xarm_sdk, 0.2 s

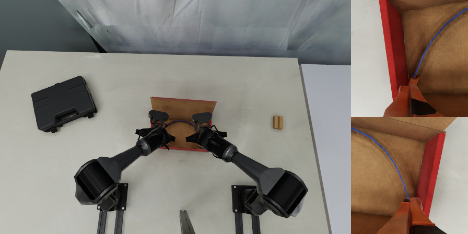R 254 -104 105, 25 -8 -96, 12 -99 11, 0. L 253 116 89, 18 14 -97, -15 -98 -16, 0. Camera 60 22 971, 31 0 -95, 2 -100 0
right.set_servo_cartesian([254.0, -104.5, 104.7, 173.2, -14.0, 8.7])
right.set_gripper_position(0)
left.set_servo_cartesian([253.4, 115.7, 89.5, -170.4, -8.8, -10.0])
left.set_gripper_position(0)

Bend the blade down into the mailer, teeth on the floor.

right.set_servo_cartesian([243.4, -109.0, 100.0, 170.2, -8.7, 4.4])
left.set_servo_cartesian([245.0, 117.4, 78.0, -168.9, -6.5, -8.8])
